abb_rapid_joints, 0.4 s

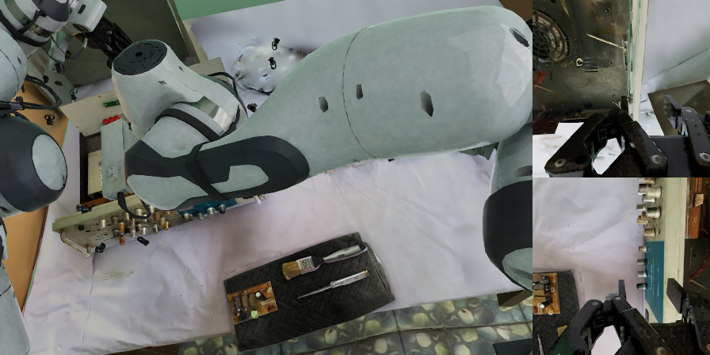R joints 51 32 5 -90 4 129 134, 399 229 183, 0 18 -98, 99 13 3, 52. L joints 1 50 2 -59 -23 108 91, 779 341 182, 4 -34 -94, 99 13 -1, 47. Camera 10 8 834, 51 8 -85, -12 -98 -16
T_ROB_R: MoveAbsJ [51.1,31.9,5.4,-89.6,3.5,129.4,133.6], vmax, fine, tool0;
T_ROB_R: g_MoveTo 52.1;
T_ROB_L: MoveAbsJ [1.5,49.5,2.4,-59.0,-23.3,107.7,90.9], vmax, fine, tool0;
T_ROB_L: g_MoveTo 46.9;

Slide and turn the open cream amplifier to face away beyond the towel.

T_ROB_R: MoveAbsJ [51.0,39.9,5.9,-75.9,4.4,123.8,133.2], vmax, fine, tool0;
T_ROB_R: g_MoveTo 52.5;
T_ROB_L: g_MoveTo 47.3;
